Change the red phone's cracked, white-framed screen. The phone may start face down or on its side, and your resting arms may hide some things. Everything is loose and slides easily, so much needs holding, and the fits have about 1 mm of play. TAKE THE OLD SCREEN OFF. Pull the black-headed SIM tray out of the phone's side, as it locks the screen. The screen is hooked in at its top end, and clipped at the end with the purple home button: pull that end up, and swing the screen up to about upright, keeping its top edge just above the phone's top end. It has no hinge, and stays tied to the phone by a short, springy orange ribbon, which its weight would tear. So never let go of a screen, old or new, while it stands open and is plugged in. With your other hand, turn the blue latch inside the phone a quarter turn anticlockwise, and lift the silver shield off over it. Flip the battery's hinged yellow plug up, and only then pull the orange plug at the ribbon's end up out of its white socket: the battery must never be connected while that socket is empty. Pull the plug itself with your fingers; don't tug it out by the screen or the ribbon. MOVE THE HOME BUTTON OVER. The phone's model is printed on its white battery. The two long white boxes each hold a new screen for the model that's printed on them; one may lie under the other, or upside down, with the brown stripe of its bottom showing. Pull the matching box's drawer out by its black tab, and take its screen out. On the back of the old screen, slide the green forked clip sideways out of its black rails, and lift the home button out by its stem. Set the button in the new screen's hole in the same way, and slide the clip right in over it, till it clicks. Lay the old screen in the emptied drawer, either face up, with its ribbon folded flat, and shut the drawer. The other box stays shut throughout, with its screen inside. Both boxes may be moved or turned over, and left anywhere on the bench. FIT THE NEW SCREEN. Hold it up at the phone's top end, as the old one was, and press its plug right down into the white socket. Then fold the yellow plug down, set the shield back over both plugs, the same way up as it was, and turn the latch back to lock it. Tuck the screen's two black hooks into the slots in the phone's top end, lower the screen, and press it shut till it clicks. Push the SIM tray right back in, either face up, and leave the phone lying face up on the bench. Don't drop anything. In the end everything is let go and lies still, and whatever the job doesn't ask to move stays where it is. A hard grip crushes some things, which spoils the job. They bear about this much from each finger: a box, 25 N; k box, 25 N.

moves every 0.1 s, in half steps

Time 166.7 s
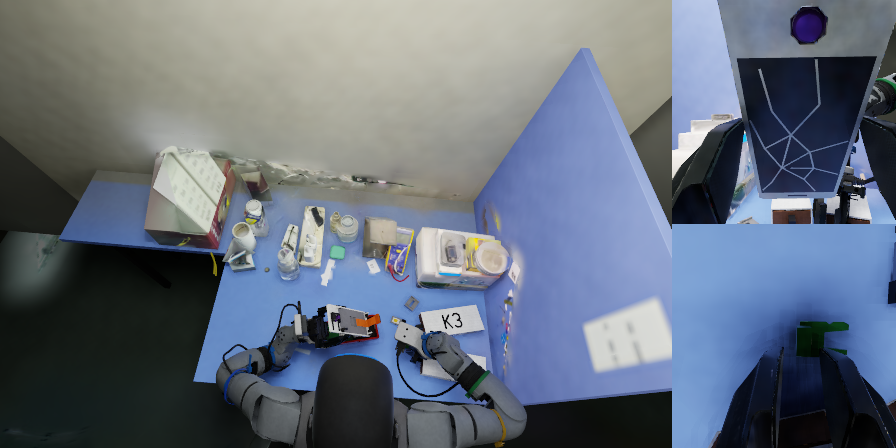C560 R553759293469594515544500590020e586697252 L509709301585448509512501401064e444713273

R498498502
hold
hold
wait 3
R498464500
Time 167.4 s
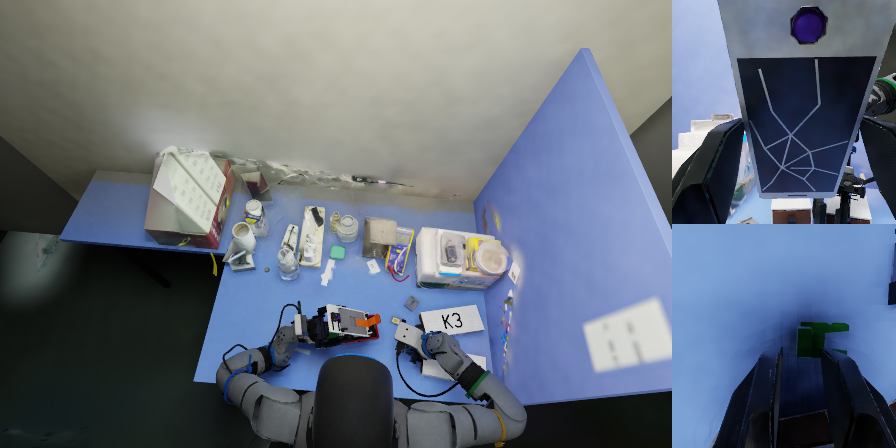C560 R553758293470594515544500590021e586696252 L509709301585448509512501401064e444713273

R498432500500498504500
R476408501501490518500
R452406504501482530500
R436408511506478538500
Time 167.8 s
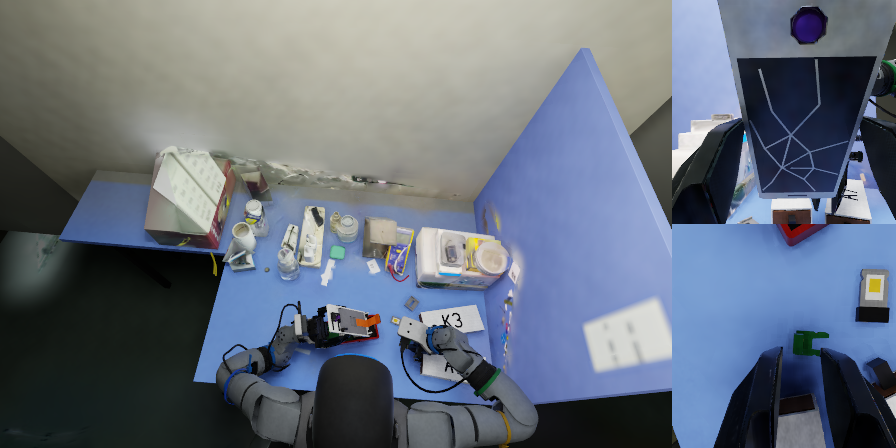C560 R550744295461591515538501592021e588690252 L509709301585448509512501401064e444713273

R434410511506476540500
R436412511506476542500
R438410511506476540500
R440410511506478540500
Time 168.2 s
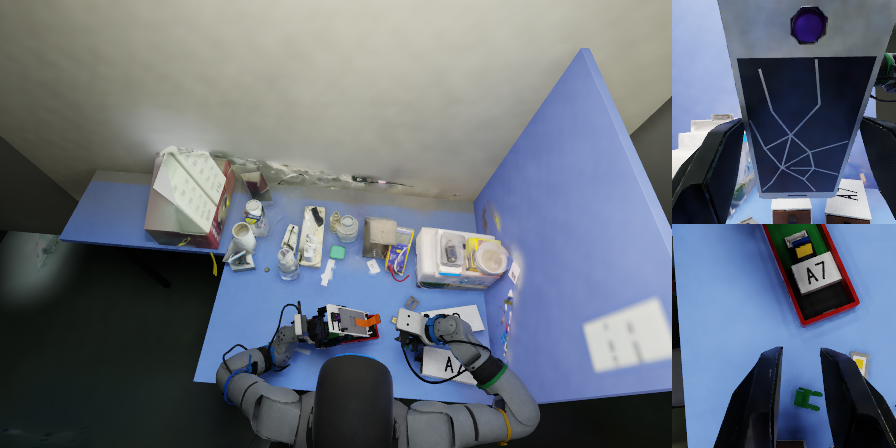C560 R539729297440579511523504597021e588689254 L509709301585448509512501401064e444713273

R438410511504478540500e491516526
R440412511504478542500e490522533
R444412511504478540500
R446414509504478538500
